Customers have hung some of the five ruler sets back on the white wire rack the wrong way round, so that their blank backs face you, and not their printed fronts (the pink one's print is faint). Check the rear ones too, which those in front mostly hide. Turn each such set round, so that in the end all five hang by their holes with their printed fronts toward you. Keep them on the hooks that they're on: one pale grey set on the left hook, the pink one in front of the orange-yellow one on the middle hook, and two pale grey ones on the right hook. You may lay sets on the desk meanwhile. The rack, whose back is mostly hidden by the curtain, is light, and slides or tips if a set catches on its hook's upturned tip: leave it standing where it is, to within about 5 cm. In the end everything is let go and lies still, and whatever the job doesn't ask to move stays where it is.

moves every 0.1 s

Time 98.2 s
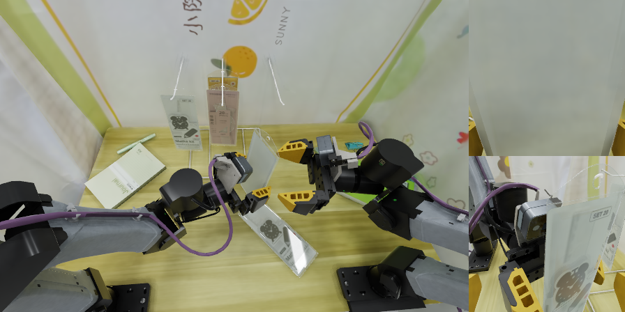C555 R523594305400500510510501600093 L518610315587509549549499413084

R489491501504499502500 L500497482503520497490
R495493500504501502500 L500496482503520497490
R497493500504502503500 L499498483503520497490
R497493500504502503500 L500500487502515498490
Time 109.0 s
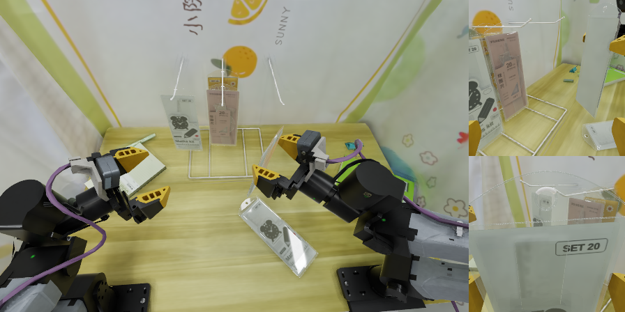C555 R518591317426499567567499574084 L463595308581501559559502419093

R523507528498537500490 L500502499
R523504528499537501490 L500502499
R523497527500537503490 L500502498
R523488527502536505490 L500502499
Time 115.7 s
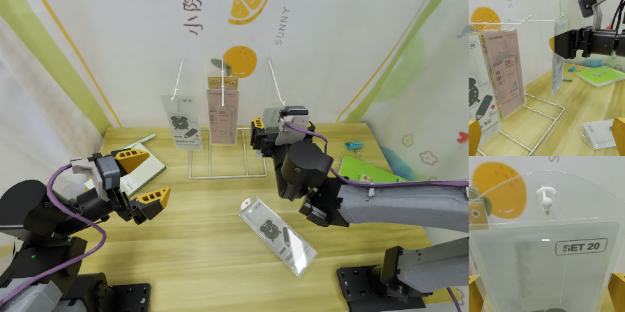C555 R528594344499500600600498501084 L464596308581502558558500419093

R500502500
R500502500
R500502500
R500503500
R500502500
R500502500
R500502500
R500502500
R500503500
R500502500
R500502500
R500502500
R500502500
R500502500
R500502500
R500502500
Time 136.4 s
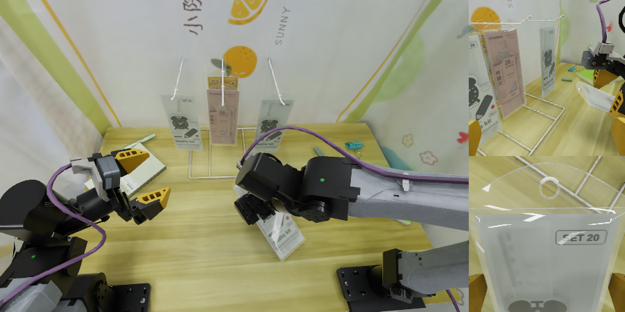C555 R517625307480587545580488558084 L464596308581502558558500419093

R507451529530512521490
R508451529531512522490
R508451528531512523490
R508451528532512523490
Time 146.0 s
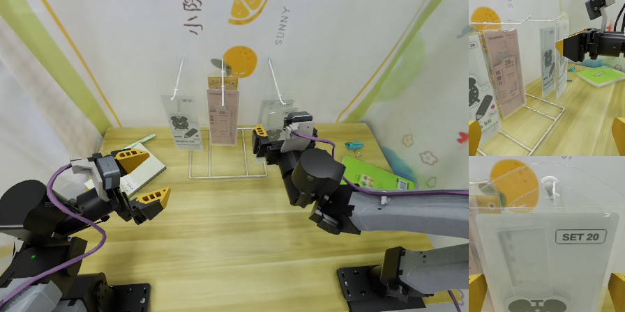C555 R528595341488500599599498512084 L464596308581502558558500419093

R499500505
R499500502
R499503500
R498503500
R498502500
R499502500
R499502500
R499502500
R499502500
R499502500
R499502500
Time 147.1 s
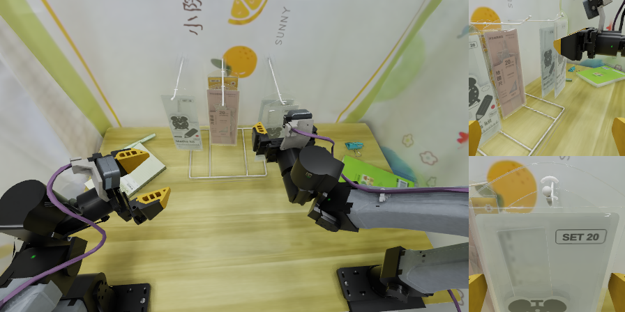C555 R528595342489500599599498511084 L464596308581502558558500419093

R499502500
hold
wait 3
R500504503500501499490
R500506507499502499490
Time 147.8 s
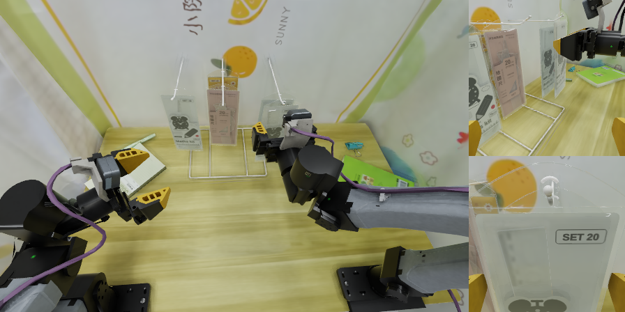C555 R528595343490500599599498510085 L464596308581502558558500419093

R500508510499502498490
R500508510499503498490
R500509510499503498490
R500508510499502498490
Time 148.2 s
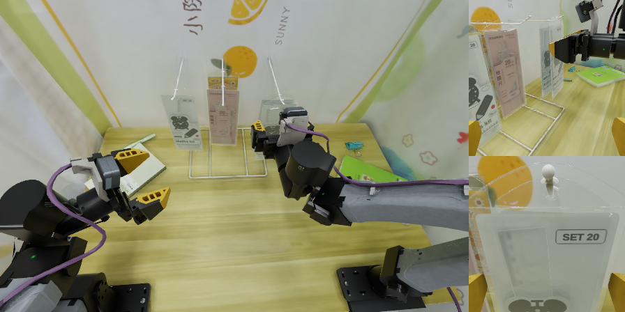C555 R528597346493502600600496507085 L464596308581502558558500419093

R500506511499503499490
R500504511
R498503510500502500490
R499504506
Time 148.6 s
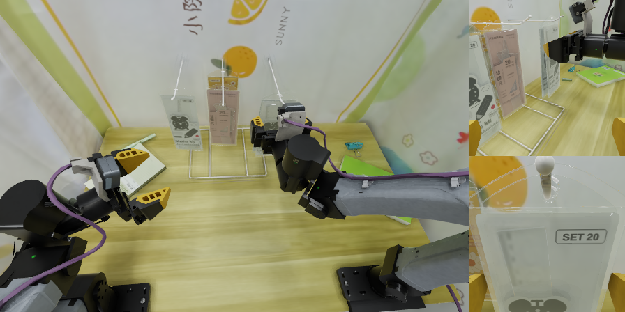C555 R528598349496502600600496505085 L464596308581502558558500419093

R499504506
R499503507500502500490
R498502509
R498503508
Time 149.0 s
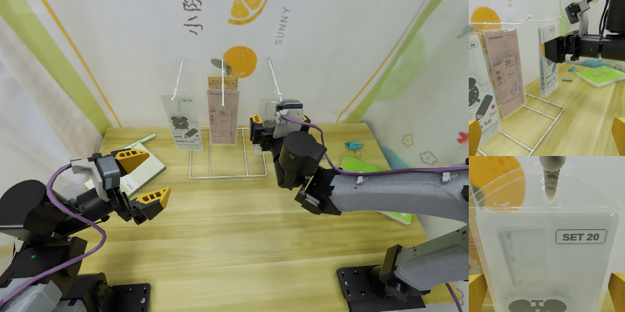C555 R528598352497502600600496503085 L464596308581502558558500419093

R499503505
R499503502
R498503501
R498503500
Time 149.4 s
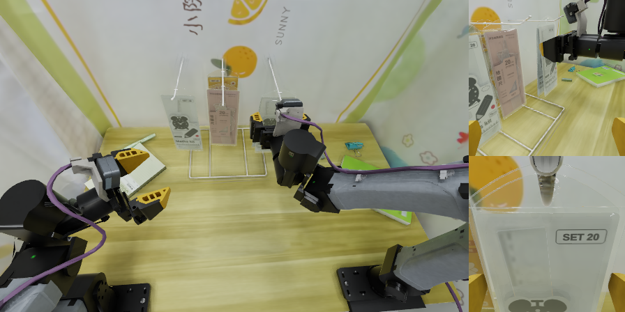C555 R528598353498502600600496502085 L464596308581502558558500419093

R498503500
R498504500
R498504500
R498503500
R498504500
R498504500
R498503500
R498503500
R498503500
R498503500
R499503500
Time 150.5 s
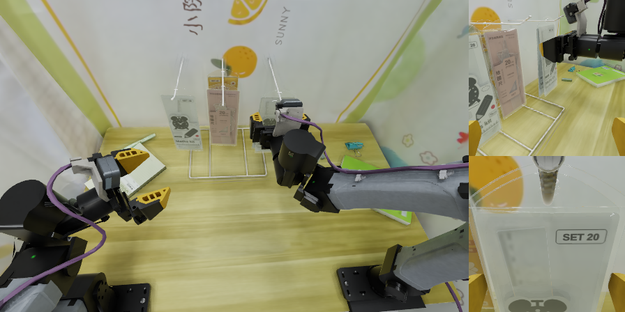C555 R528598353498502600600496502085 L464596308581502558558500419093

R499503500
R499502500
R499502500
R499502500
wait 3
R499501500500500500514
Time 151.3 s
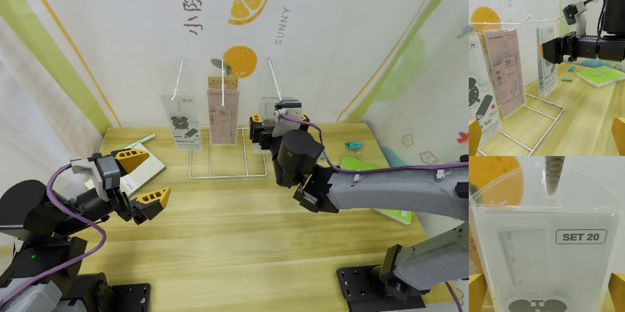C555 R528599353498502600600495502085 L464596308581502558558500419093

R499500500500500500510
R499499500500500500508
R499499500
hold
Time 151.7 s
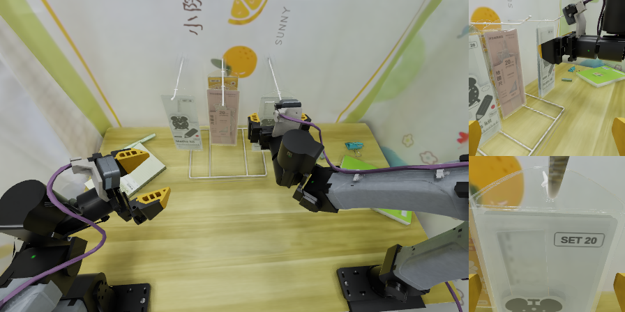C555 R528598353498502600600495502093 L464596308581502558558500419093

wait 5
R501501486500497500500
R501501472500493500500
R503501461500490501500
R504498453501488502500
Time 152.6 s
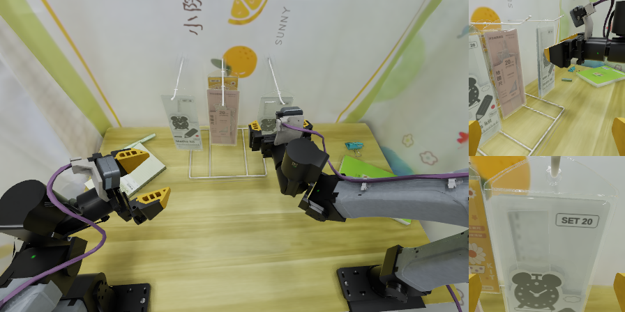C555 R528599346492503600600494508093 L464596308581502558558500419093

R504495456502489503500
R504498462501490502500
R504499468501492502500
R505500478501494502500
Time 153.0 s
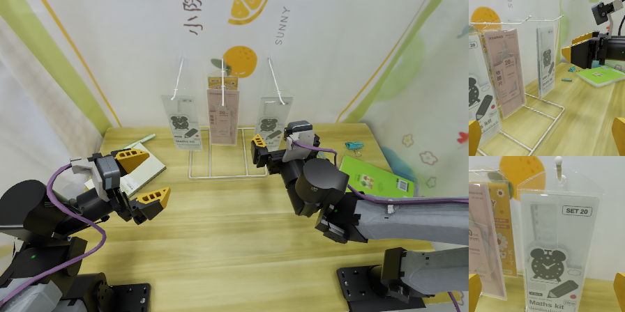C555 R528598336483502599598496517093 L464596308581502558558500419093

R505501481501495501500
R505502482501496501500
R504501481501495501500
R505499482501496502500
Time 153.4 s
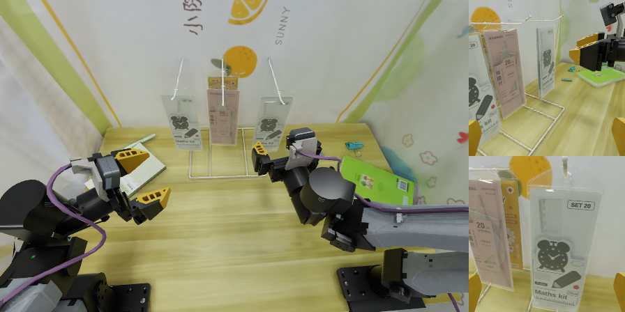C555 R528598332479502598598496521093 L464596308581502558558500419093

R506499485501496502500
R506500485501497501500
R506502485500497501500
R505502486500497501500
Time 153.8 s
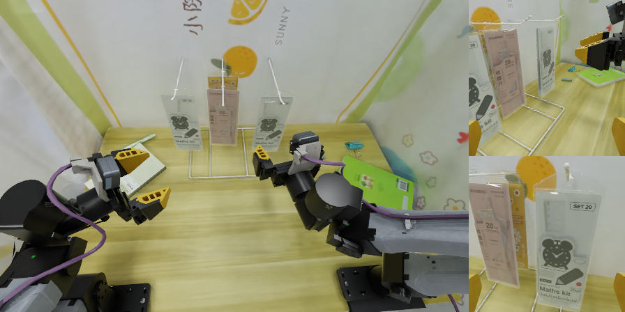C555 R528597328476501597597497524093 L464596308581502558558500419093

R506503489
R507505492
R507506494
R507505494
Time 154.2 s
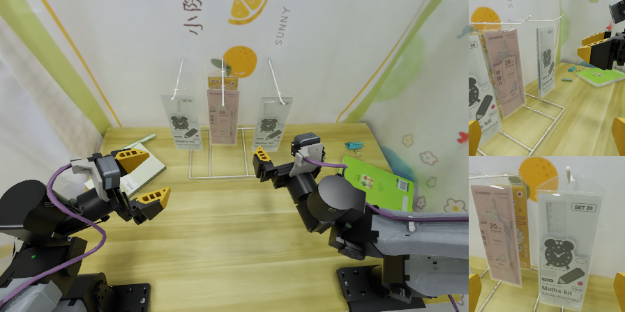C555 R528597328475500597597498525093 L464596308581502558559500419093

R507505494
R507505494
R507505494
R507505494
R507505494
R506505494
R506505494
R506505494
R506505494
R506505495
R505503496
R504501498
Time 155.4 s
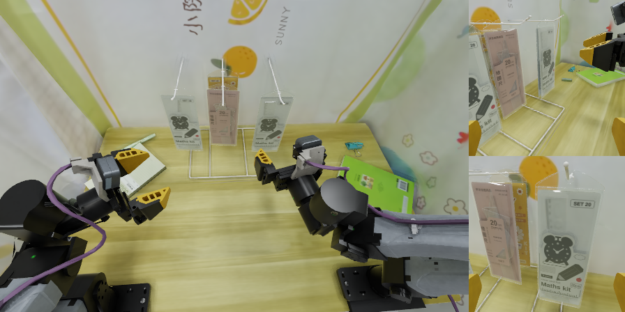C555 R528598327474501597597497526093 L464596308581502558558500419093

R503501498
R503502498
R503502498
R502502498
R502502499
R502501499
R503502499
R503502499
R502501499
R502501499
R502501499
R502501499
R502501499
R502501499
R502501499
R501501499
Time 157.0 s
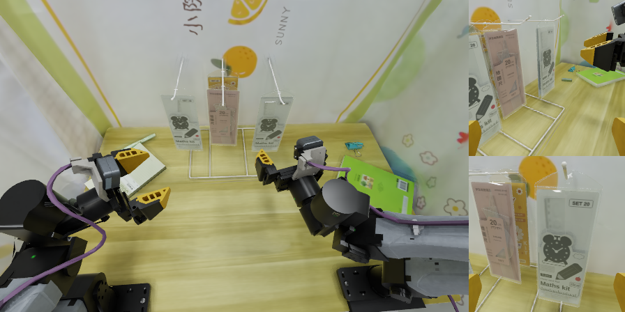C555 R529598326474500597597497526093 L464596308581502558559500419093

hold
hold
hold
hold
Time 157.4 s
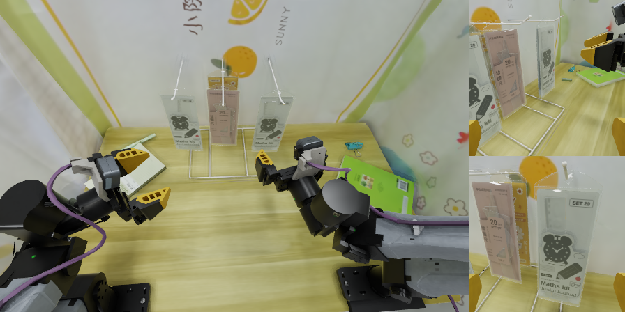C555 R529598326474500597596497526093 L464596308581502558559500419093

done
